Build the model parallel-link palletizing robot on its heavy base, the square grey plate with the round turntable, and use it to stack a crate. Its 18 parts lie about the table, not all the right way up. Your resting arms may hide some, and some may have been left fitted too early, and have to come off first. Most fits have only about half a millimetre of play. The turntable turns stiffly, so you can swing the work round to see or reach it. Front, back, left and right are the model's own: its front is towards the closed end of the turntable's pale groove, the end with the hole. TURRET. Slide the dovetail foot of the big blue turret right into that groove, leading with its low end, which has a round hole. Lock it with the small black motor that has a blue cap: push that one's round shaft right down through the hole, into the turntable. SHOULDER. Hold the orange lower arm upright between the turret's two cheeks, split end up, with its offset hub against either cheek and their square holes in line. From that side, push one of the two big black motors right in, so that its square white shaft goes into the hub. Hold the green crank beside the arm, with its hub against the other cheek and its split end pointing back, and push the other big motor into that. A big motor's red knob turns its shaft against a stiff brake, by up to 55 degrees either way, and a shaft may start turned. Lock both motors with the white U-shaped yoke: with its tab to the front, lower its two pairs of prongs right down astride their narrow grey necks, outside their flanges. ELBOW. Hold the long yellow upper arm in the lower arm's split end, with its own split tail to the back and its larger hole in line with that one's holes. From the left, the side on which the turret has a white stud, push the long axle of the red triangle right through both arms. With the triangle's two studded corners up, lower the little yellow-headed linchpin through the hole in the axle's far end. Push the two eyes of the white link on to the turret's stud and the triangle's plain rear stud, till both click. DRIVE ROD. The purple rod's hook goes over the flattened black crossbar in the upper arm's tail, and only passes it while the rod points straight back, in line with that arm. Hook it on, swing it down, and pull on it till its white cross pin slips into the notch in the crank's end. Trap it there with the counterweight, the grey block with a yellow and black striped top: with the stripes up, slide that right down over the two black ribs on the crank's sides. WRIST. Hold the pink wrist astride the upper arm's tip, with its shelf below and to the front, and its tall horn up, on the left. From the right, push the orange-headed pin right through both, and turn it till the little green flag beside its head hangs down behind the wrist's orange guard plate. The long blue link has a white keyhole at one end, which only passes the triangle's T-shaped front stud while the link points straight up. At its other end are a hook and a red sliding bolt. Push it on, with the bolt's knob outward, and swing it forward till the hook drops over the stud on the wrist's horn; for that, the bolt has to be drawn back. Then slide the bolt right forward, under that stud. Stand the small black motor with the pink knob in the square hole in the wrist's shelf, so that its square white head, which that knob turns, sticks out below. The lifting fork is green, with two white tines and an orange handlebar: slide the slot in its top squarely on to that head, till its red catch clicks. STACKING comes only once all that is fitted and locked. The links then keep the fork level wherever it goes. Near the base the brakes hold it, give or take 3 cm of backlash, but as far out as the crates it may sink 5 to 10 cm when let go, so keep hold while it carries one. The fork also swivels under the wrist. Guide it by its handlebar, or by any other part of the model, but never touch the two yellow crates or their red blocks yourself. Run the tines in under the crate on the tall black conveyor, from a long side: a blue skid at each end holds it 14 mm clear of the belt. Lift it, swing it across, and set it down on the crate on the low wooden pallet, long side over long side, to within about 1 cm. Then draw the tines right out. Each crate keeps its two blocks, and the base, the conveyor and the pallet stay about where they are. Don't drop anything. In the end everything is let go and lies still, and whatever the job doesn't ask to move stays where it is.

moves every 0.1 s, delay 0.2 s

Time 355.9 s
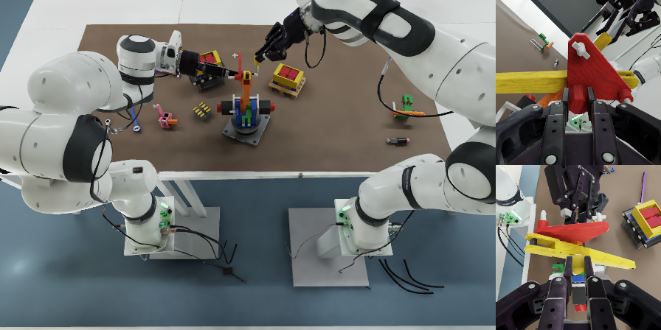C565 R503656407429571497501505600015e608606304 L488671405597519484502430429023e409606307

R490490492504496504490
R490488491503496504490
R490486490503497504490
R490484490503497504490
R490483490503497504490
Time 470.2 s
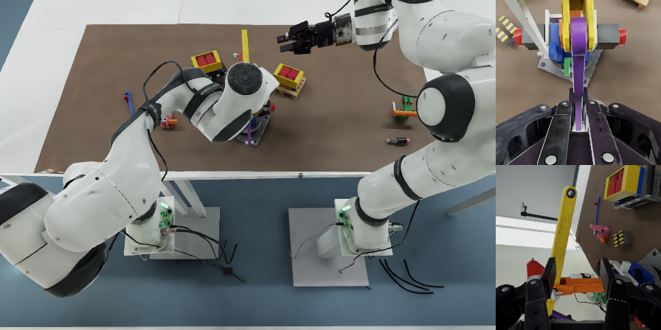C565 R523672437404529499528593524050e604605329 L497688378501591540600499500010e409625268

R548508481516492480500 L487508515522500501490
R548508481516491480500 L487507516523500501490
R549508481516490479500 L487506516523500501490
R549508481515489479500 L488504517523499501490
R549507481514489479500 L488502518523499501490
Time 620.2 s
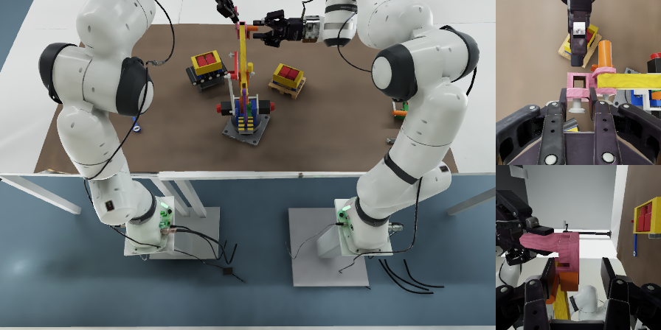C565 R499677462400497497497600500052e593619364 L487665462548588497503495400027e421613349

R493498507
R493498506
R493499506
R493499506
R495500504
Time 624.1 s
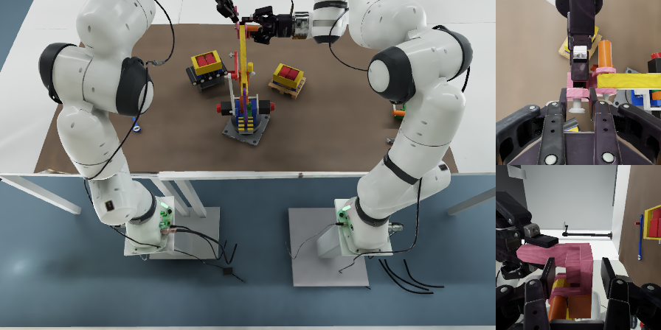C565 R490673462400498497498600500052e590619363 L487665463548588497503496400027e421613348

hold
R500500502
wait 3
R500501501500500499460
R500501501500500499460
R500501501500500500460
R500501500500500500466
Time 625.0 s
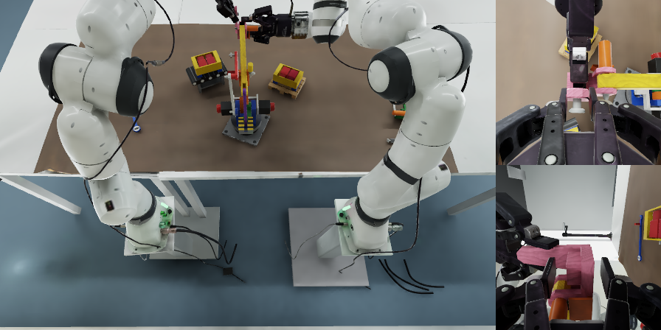C565 R489673463400498498498600500042e590619363 L487665463548588497503496400027e421613348

R500500499500500500473
R500500499500500500473
R500500499500500500473
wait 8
L498495498
L496490496
L496490496500500500528
L496490496500500500528
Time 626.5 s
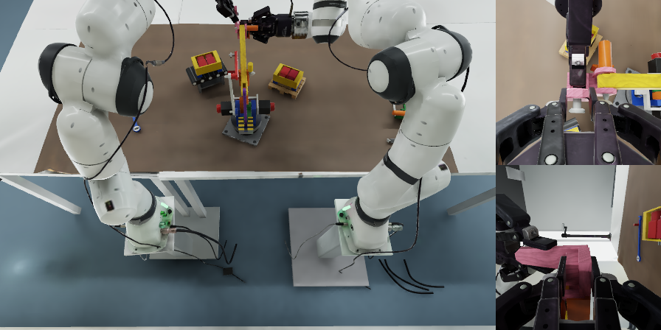C565 R489673463400498498498600499027e590619363 L487665463548588498503496400027e420612348

L496490496500500500528
L496491496500500500521
L495494498500500501509
L496497499
L496500500
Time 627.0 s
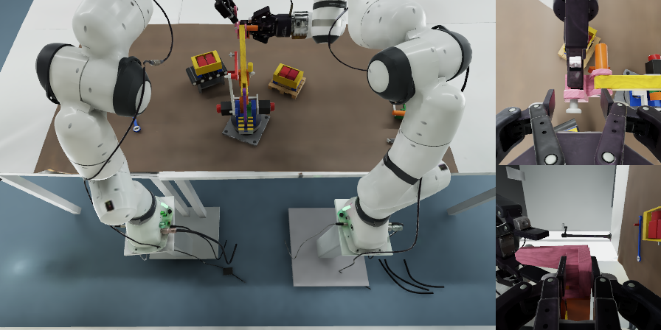C565 R489673463400498498498600499027e590619363 L487663462549587497502496400055e420612348

L498501501
hold
hold
hold
hold
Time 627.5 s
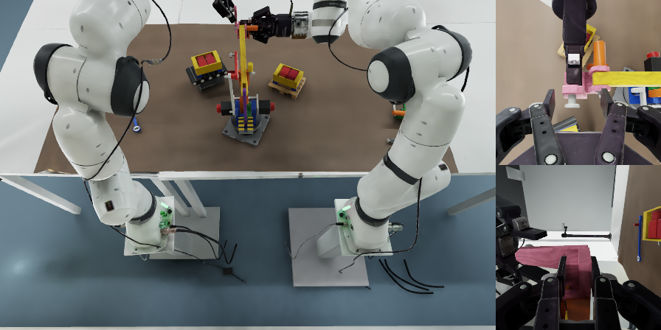C565 R489673463400498498498600499027e590619363 L485663462548588497502496400054e419612348

L497497500
L493494500
L487489500
L483485500
L472483500499498500500
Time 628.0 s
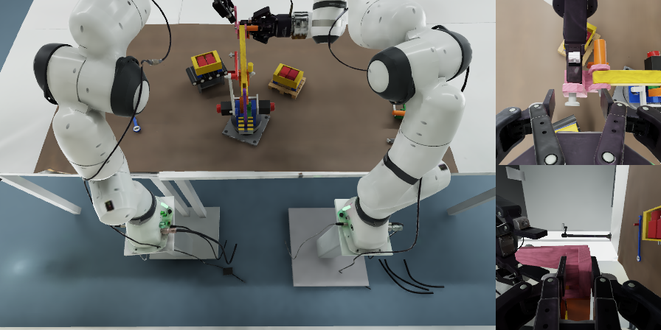C565 R489673463400498498498600499027e590619363 L485663461547588497502496400054e418612347

L463482500498496500500
L456491499496491502500
L452500498494486503500
L459506497493486502500
L461513495492485502500
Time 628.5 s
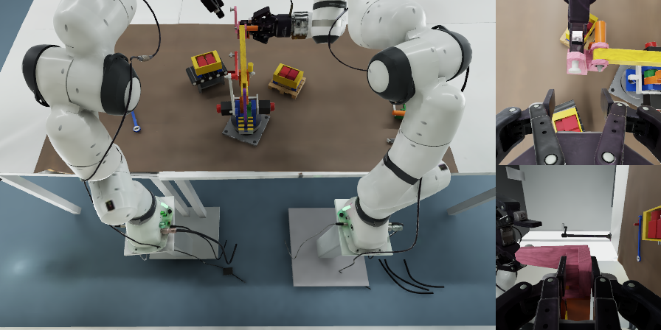C565 R489673463400498498498600499027e590619363 L473658462544590498508494401054e414610346

L460517495492484502500
L463517496493485502500
L462517496494484502481
L460517497495483502481
L464515497495485501481
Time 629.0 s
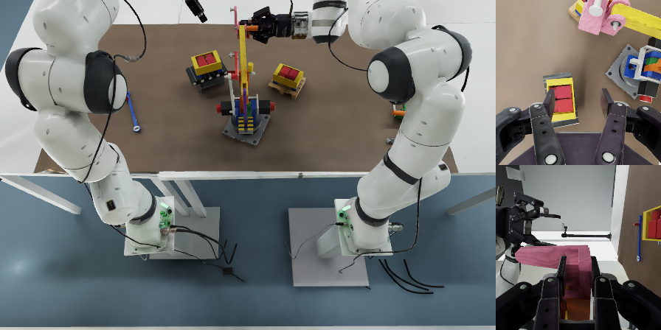C565 R489673463400498498498600499027e590619363 L458663461539592497528485405054e408608344

L462515497495484501495
L460516498495483501500
L463515499496484502500
L462516498496483502500
L460516498496482502500
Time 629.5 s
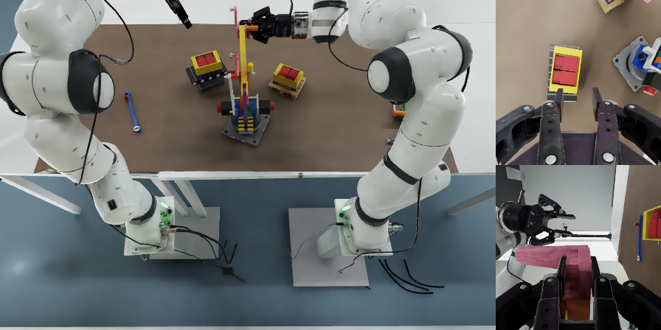C565 R489673463400498498498600499027e590619363 L443669460534594497548480414035e402607342

L464514498497484502500
L463516496497483502500
L462518495497482502500
L466517494498483501500
L466519491498483501500
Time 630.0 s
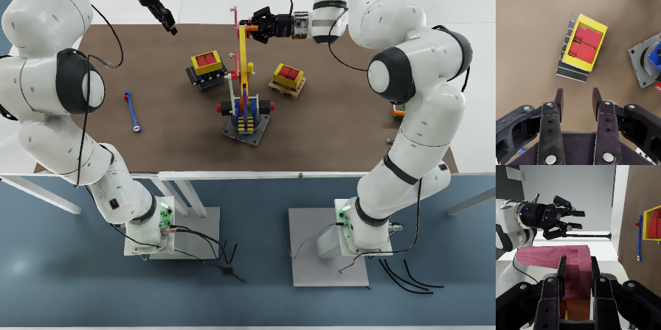C565 R489673463400498498498600499027e590619363 L428676459528596498566479428035e398607340

L465520488498482502500
L470518487498484502500
L472520484498483501500
L472522481498482502500
L475521482499483501500
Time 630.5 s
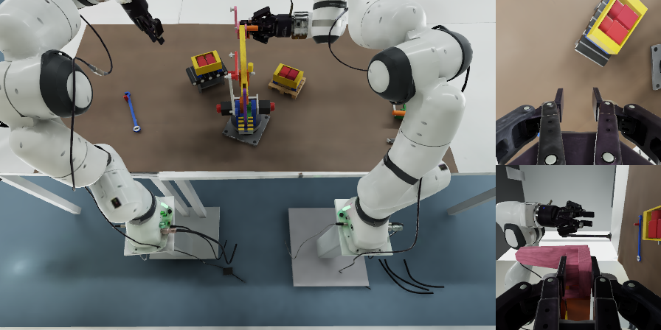C565 R489673463400498498498600499027e590619363 L415684456523597498581480445035e392606337

L475523479499482501500
L474524477500482502500
L476521478500483502500
L476522477500482502500
L474523476500481502500
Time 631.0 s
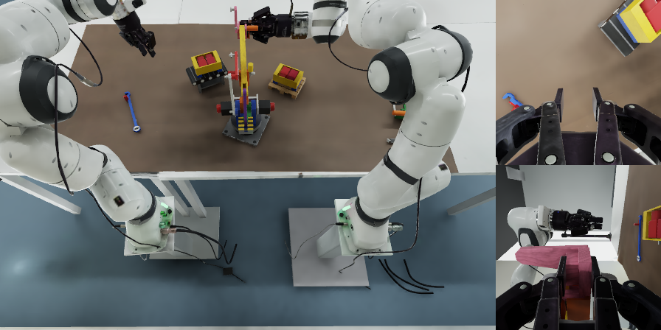C565 R489673463400498498498600499027e590619363 L404693450517598498592483466035e387606332

L476521478501483502500
L474523477501482502500
L473524476501481502500
L475521478501483502500
L474522478501482502500
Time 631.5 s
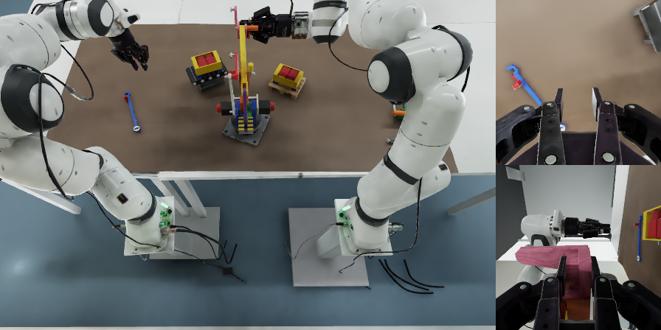C565 R489673463400498498498600499027e590619363 L394703442512599499598488487035e382606326

L473523477501481503500
L475521479501482503500
L473523478501481503500
L472524477502480503500
L474522479502482503500
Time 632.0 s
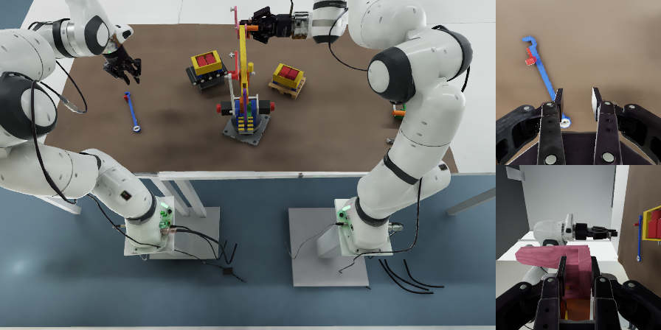C565 R489673463400498498498600499027e590619363 L385712434507600499599493509035e380606321

L476521480502484503500
L480518482502486502500
L482516485502487502500
L484513488502489501500
L488508492502492501500
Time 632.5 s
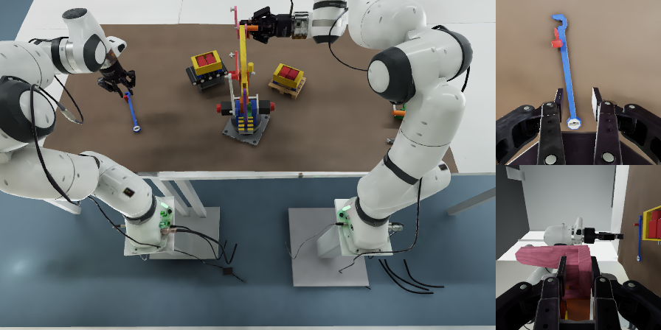C565 R489673463400498498498600499027e590619363 L376722427502600499596498528035e380606318

L491507494502494501500
L493507496502496501500
L493508497502496500500
L493509497502497500500
L491510498502497500500
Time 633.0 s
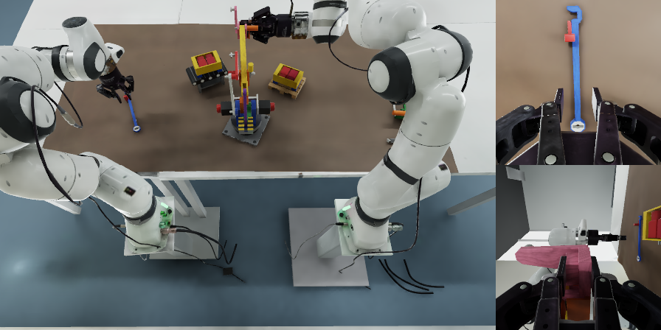C565 R489673463400498498498600499027e590619363 L374725425501600500594499535035e381606318

L491511498502497501500
L490510498501497501500
L490508499501497501500
L489506500501497501500
L489504501501497501500
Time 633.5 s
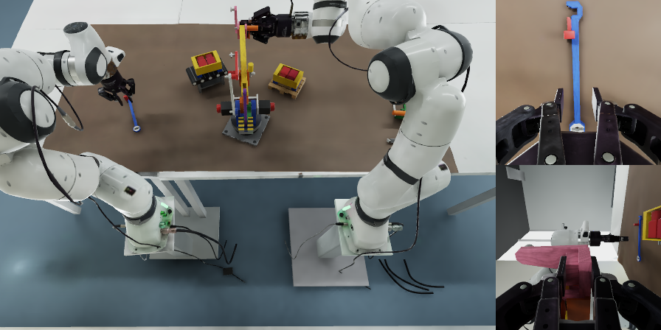C565 R489673463400498498498600499027e590619363 L374728423502600501594498535035e381606317

L489504501500497501500
L489504501
L490504501
L491504501
L493504501
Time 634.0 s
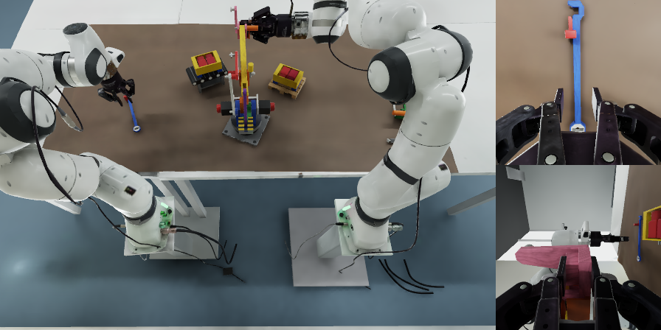C565 R490673463400498498498600499027e590619363 L373728423502600501593498536035e381606317

L496503501
L499502501
L501501502
L501500502
L502498502
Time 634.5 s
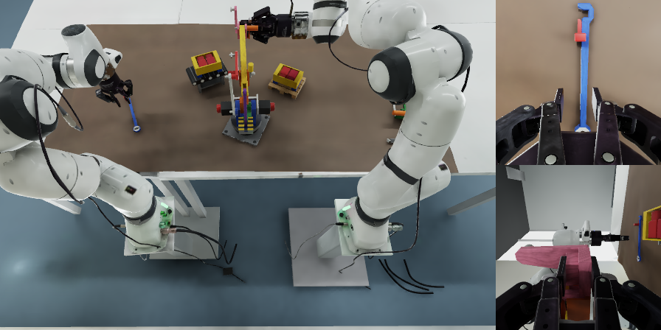C565 R489673463400498498498600499027e590619363 L371729423501600501593499538035e381606318

L502498502
L502497502
L502498501
L501498501
hold
hold
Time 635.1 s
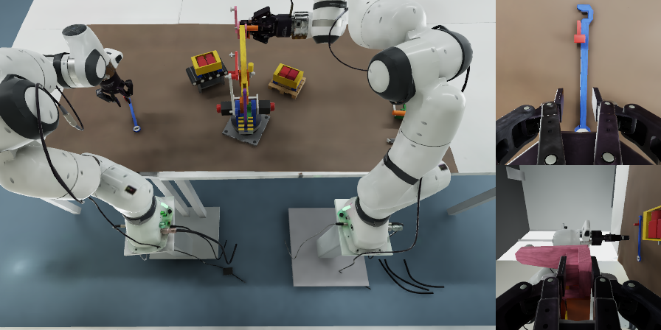C565 R490673463400498498498600499027e590619363 L371729424500600501593499537035e382606319

hold
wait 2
L502512499
L504521499
L504525499
L503529500
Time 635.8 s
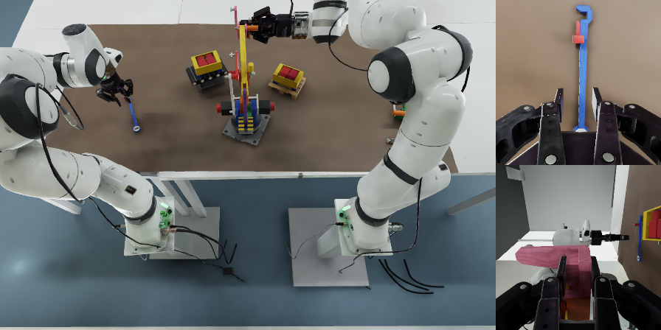C565 R490673463400498498498600499027e590619363 L371730424501600501592498538035e382606319

L503527501
L503524501501503499500
L502521501502504499500
L501515501502504499500
L501512500502503499500
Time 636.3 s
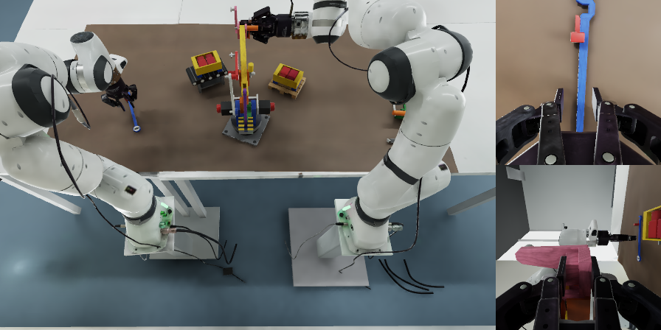C565 R490673463400498498498600499027e590619363 L372738424501600500592499540035e385606326

L502511500502503499500
L502510500502503499500
L502512500501503499500
L502513499501503499500
L502512500501503499500
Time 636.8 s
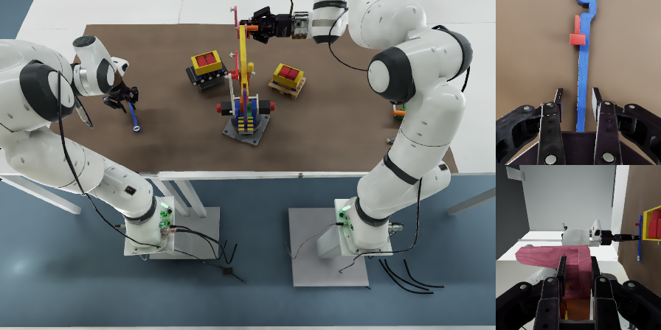C565 R489673463400498498498600499027e590619363 L372741424501600501592499540035e387606329

L501510500501504500500
L501508500502504500500
L501506500502503499500
L501504500502503499500
L501504499502503499500
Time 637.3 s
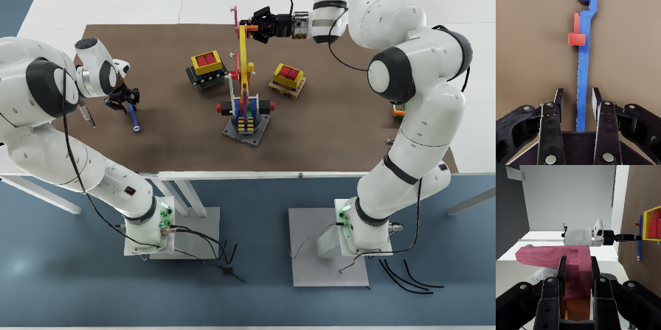C565 R489673463400498498498600499027e590619363 L372743424501600500592499540035e388606331

L502504499501503499500
L502503499
L500500500500500500500
hold
hold
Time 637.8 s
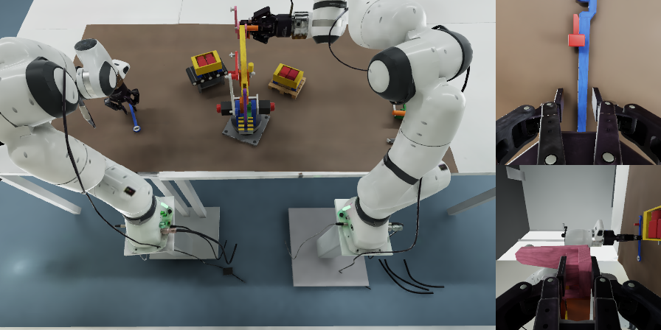C565 R489673463400498498498600499027e590619363 L372743424501600501592499538035e388606331

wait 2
L500501500
hold
L500502500
L500503500
L500503500
L500503500
L500504500
L500504500
L500504500
L500504499
L500500500
hold
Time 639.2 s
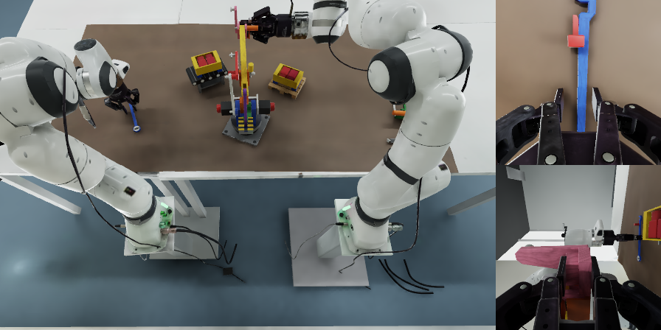C565 R489673463400498498498600499027e590619363 L372743424502600502592498538035e388606331

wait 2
L500499500
L500498500
L500498500500500500465
L500498500500500500465
L500498500500500500465
L500496498500500500480
L500496498500500500491
L500496498500500500491
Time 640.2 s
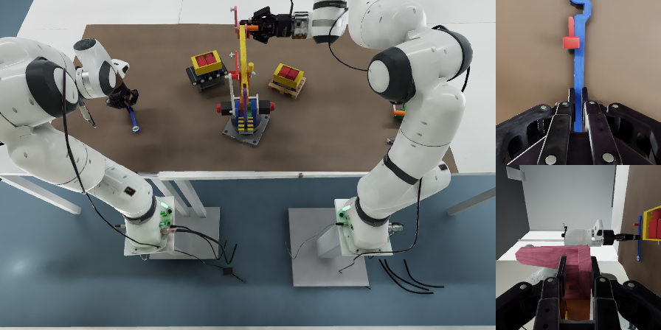C565 R489673463400498498498600499027e590619363 L372743425501600502592498539009e388606331

L500496498500500500491
L500496498
L500496498
L500496498
L500496498
L500496498
L500496498
L500496498
L501496498
L501496499
L501497500
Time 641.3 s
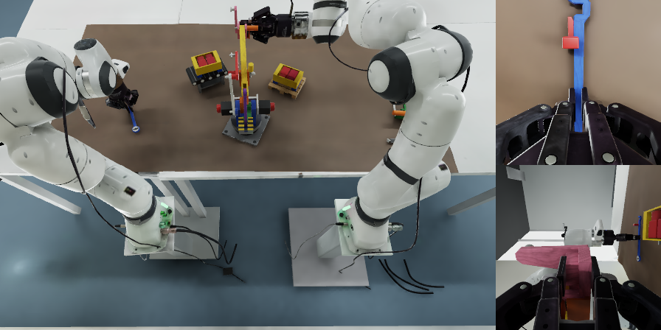C565 R489673463400498498498600499027e590619363 L372743424501600501592499539009e387606331

L501498500
hold
hold
hold
hold
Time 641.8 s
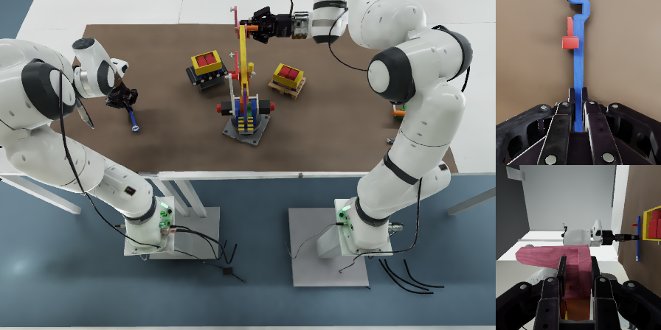C565 R489673463400498498498600499027e590619363 L372742424502600502592498539009e387606329

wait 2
L500485501
L501470501
L509455507500506495491
L517444513501511489491
L525444520503517485491
L534449524504521482491
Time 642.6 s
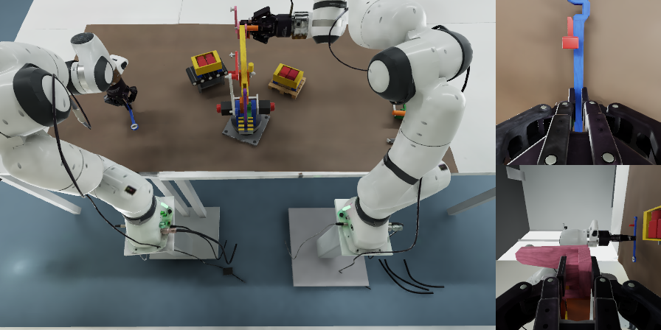C565 R489673463400498498498600499027e590619363 L373736424502600501593498537009e385606325

L542457527505523480491
L545463529505523480491
L546465531505523480491
L545465533506523481491
L544464534508523481491
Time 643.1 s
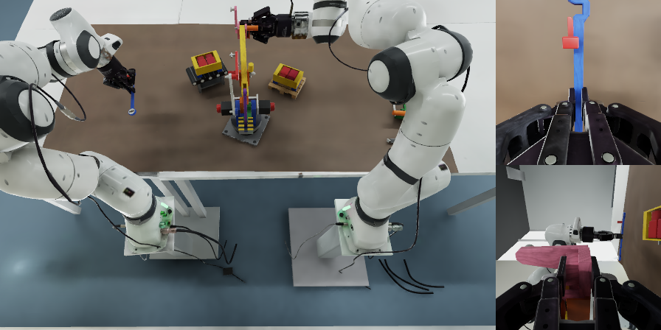C565 R489673463400498498498600499027e590619363 L384718431522597503597477513009e380607319

L542464535509522481491
L541465536510522482491
L541466537511521483491
L540467539512521484491
L541468541513520484491
